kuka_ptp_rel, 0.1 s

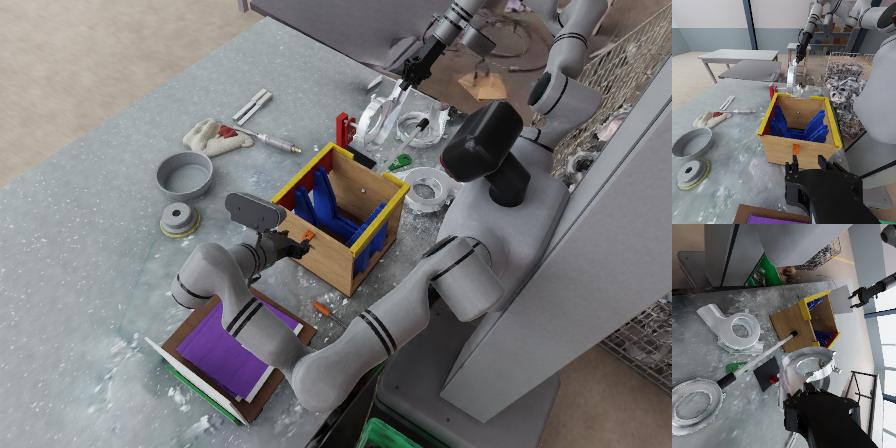R joints 20 43 -83 -83 -58 -86 41, 348 -277 327, 30 56 -77, 39 67 63, 3. L joints -25 -54 86 75 57 97 -110, 316 237 302, 9 -70 -70, -99 -13 0, 44. Camera -27 595 1090, 31 -46 -83, -83 -56 0

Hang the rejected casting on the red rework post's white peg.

R: PTP_REL {A1 -2.31, A2 0.92, A3 0.57, A4 -2.19, A5 -0.50, A6 1.95, A7 -0.15}
R: GRIP(0.0)
L: GRIP(44.2)
